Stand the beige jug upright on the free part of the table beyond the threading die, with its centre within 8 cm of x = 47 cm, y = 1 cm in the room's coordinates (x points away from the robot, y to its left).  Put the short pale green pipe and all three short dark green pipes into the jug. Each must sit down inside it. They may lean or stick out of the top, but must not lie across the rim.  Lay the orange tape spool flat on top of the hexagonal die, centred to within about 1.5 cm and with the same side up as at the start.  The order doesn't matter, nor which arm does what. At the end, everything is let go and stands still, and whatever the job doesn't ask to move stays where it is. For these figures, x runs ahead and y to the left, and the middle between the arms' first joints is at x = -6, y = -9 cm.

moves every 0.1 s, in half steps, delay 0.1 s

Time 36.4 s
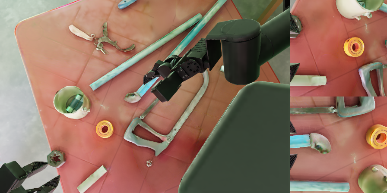C573 R502685313453588499434466567031e608612335 L433675245535586537573500432046e450609145

R576514514489518507500
R577514516489518507500
R580516515489516504505
R582518516490514503505
R586524517492514501505
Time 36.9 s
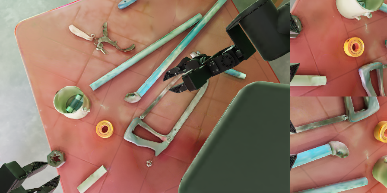C573 R517686316443582497450468581033e617581339 L433675245535586537573500432046e450609145

R590524518490518503500
R580516518491518505500
R579516517491518505500
R577516516491518505500
R577516516488518506500
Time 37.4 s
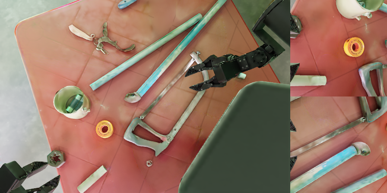C573 R536689320437578499465473590037e610564342 L433675245535586537573500432046e450609145

R576514517488518506500
R576514517489518507500
R577514513489518507500
R577516513489518507500
R575516511489518507500
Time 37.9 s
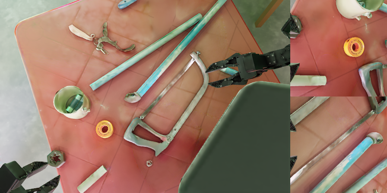C573 R553691324431572501481481596037e614567340 L433675245535586537573500432046e450609145

R575516511489518507500
R575516511489518507500
R575516511489518507500
R574514510489516507505
R570514512489516507505
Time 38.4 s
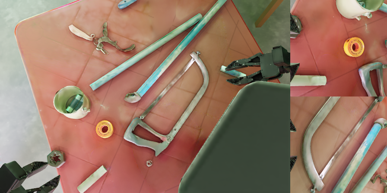C573 R571694327425566506498489599037e620576337 L433675245535586537573500432046e450609145

R546512506493510502500
R539510503494508501500
R536506506493510505500
R539510503495510503500
R532508502496508502500
